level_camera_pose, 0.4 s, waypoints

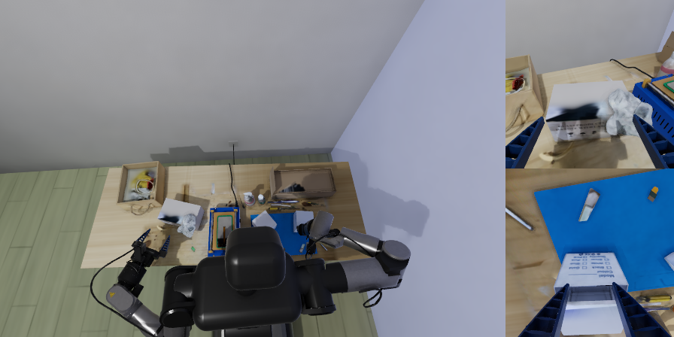R 272 1190 226, 1 99 14, -100 0 7, 51. L -458 1091 184, 29 27 92, 96 -1 -29, 101. Camera 1299, -1 90 44, 100 1 0
R568798306501599514400500507051 L386773296529527592596499471101

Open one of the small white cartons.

R568792310501599514400500507050
